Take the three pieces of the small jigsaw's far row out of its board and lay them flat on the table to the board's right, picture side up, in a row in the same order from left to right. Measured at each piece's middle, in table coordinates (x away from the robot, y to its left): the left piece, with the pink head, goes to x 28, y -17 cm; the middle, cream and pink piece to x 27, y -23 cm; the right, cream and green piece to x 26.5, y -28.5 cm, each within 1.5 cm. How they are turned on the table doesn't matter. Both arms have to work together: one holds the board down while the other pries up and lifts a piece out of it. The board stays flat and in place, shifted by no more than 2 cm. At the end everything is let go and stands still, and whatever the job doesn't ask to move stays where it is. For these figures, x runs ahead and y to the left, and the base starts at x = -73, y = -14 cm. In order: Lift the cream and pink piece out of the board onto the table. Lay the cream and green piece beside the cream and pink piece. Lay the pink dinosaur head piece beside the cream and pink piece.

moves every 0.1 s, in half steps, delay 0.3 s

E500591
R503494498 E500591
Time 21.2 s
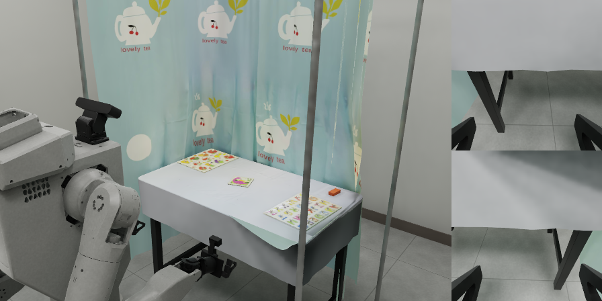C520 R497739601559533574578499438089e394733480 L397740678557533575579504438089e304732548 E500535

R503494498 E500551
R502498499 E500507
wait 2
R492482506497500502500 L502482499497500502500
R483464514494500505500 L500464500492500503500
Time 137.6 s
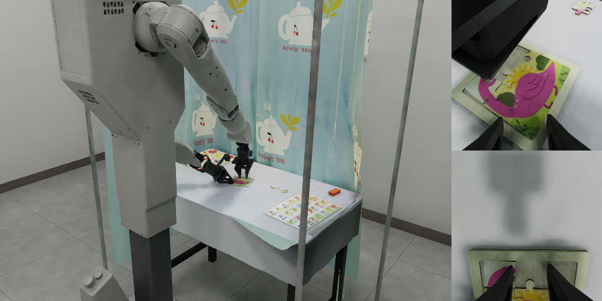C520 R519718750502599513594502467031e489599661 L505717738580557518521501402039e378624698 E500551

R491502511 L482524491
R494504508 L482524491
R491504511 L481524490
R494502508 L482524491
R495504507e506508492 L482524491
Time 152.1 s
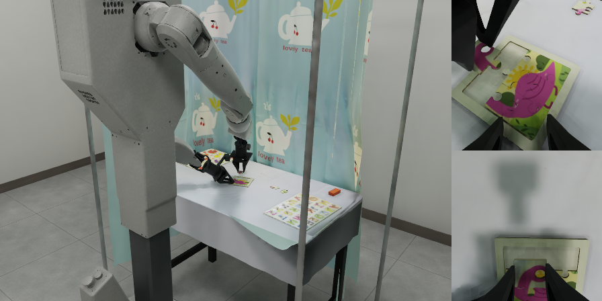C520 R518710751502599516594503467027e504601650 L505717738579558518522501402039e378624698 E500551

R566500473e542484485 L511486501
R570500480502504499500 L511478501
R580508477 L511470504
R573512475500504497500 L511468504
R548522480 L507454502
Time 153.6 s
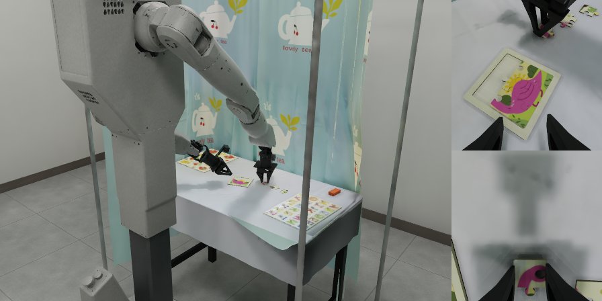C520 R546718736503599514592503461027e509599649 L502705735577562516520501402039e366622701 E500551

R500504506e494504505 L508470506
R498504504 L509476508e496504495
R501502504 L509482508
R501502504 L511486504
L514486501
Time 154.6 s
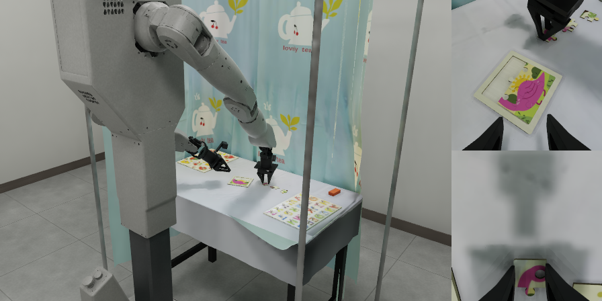C520 R546719736503599514592502461027e508598652 L501701736577562517521501402039e363621701 E500551

Re506506492
Re505506490
Re505506490
Re505508490
Re505508490
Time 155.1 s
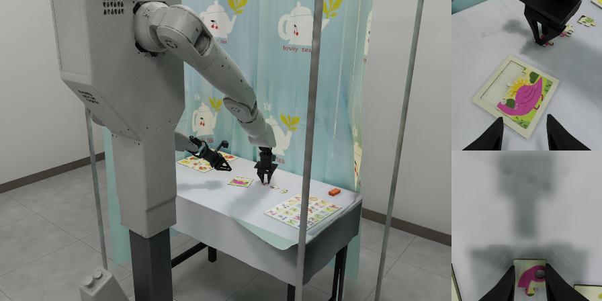C520 R546719736503599514592502461027e508598652 L502700735578561517521500402039e364622700 E500551

Re505506490
Re505506490
Re505506490
Re505508490
Re505506490
Re505506490
Re506506492
Re505508490
Re505506490
Re505506490
Re506506492
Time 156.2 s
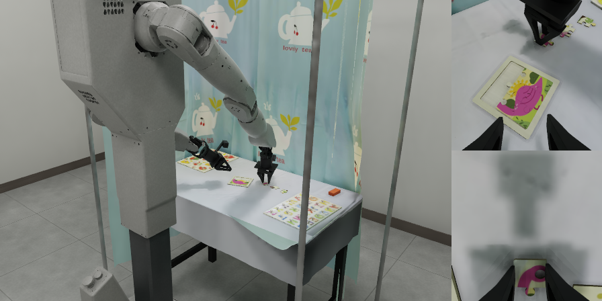C520 R546719736504599514592502461027e508598652 L502700735578561517521500402039e364622701 E500551

Re505506490
Re505506490
Re505508490
R500502500500502500514e509504492
R502502499502502499514e509504492
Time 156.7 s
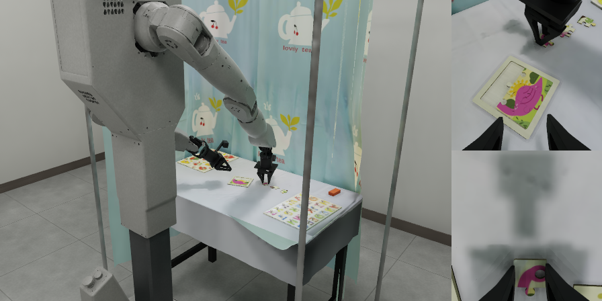C520 R546719736503599514592502461027e508598652 L502700735578561517521500402039e364622701 E500551

R504502499502500499509
R499504498
R502508493
R503504497
R500478500
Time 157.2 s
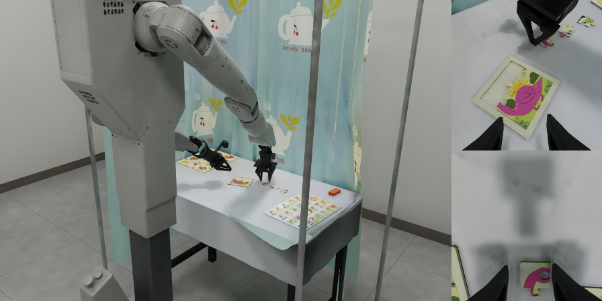C520 R546718738503599516592503461040e509598651 L502700735578561517521500402039e364622701 E500551

R500454500
R503414497e609478418
R518388490
R520394496e592466435
R517406504e570466456
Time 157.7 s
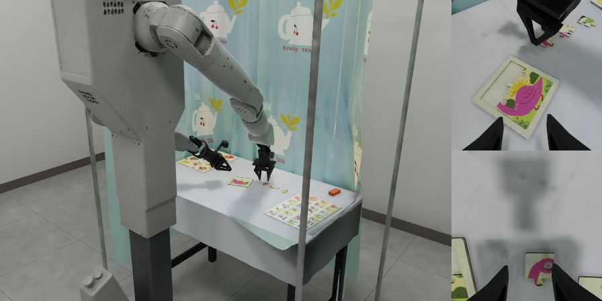C520 R544714737504599515592502461040e516597646 L502700735578561517521500402039e364622701 E500551

R512448505
R505484503
R494504500
R496506498
R498504501
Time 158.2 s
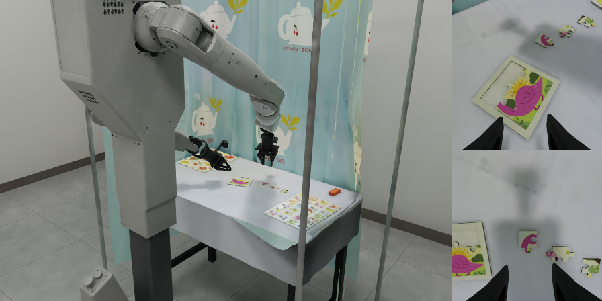C520 R548696737504599516592502460040e532591634 L502700735578561517521500402039e364622700 E500551

hold
hold
R497500503
hold
hold
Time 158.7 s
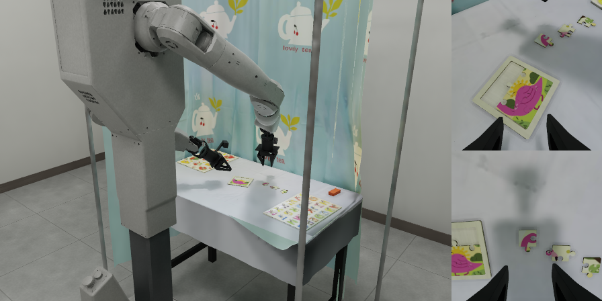C520 R547696736504599515592502460040e532591634 L502700735578561517521500402039e364622700 E500551

R502504499
hold
hold
hold
hold
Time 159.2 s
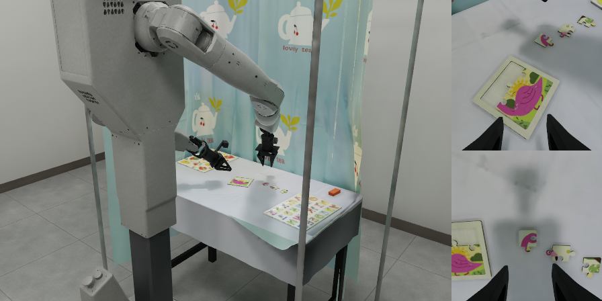C520 R547696736504599515592502460040e532591634 L502700735578561517521500402039e364622700 E500551

L500504500
hold
hold
hold
hold
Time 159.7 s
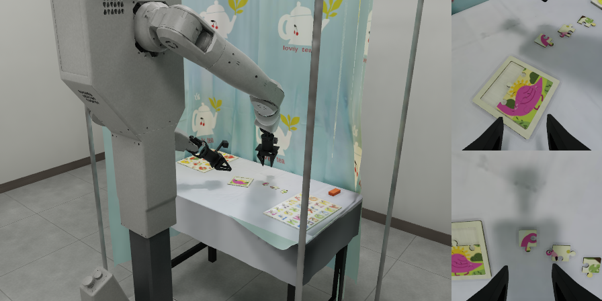C520 R547696736504599515592502460040e532591634 L502700735578561517521500402039e364622700 E500551

hold
hold
hold
hold
hold
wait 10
done
